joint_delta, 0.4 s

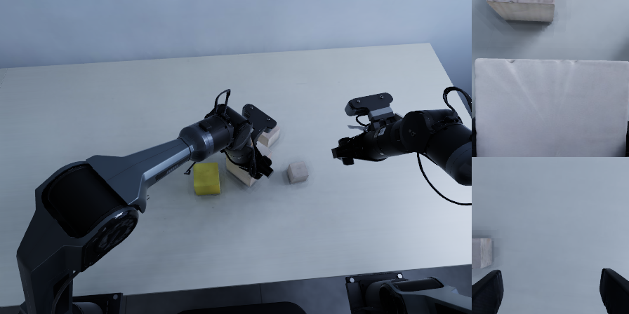R joints 4 80 -47 3 41 -8, 301 -285 132, 36 4 -93, 14 -99 0, 77. L joints -46 123 -90 -3 47 1, 326 -45 62, 18 -18 -97, -71 -71 0, 79. Camera 8 3 694, 46 -3 -89, -7 -100 0

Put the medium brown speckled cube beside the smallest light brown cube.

R620691318535523391501 L532326557529593408488
